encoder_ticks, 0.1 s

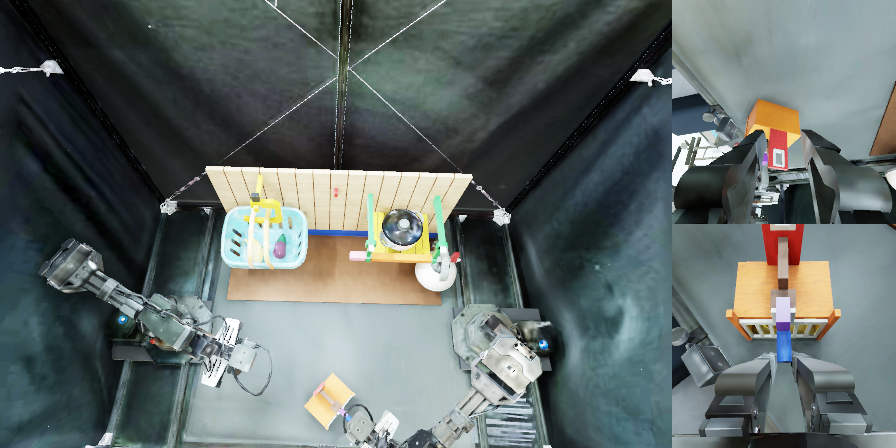R joints 47 24 3 136 -68 -72, -242 -65 85, 41 49 -77, 76 -65 -1, 13. L joints -28 -34 40 8 55 -17, -103 215 203, -11 -48 -87, 97 -25 1, 27. Camera -216 12 1228, 44 -1 -90, 2 -100 2
2582,2324,2078,3598,1272,1226,13,1729,1658,2498,2144,2675,1854,27

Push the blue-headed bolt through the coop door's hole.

2577,2323,2080,3595,1276,1223,0,1729,1658,2498,2144,2675,1854,27
